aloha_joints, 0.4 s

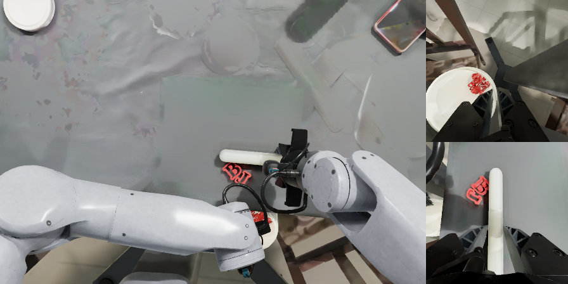R joints -10 -15 -33 -113 26 22 34, 261 -218 25, 1 32 -95, 100 -4 0, 26. L joints 42 -95 19 -85 14 25 -67, 83 -146 -42, -30 -6 -95, -34 94 5, 5. Camera 366 -124 819, -9 4 -99, 4 -100 -5
[0.739, -1.654, 0.331, -1.476, 0.246, 0.436, -1.174, 0.06, -0.176, -0.261, -0.582, -1.979, 0.446, 0.377, 0.587, 0.31]

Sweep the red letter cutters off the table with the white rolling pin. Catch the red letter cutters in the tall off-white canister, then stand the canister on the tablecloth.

[0.739, -1.654, 0.331, -1.476, 0.246, 0.436, -1.174, 0.00, -0.187, -0.201, -0.603, -2.046, 0.414, 0.393, 0.565, 0.00]
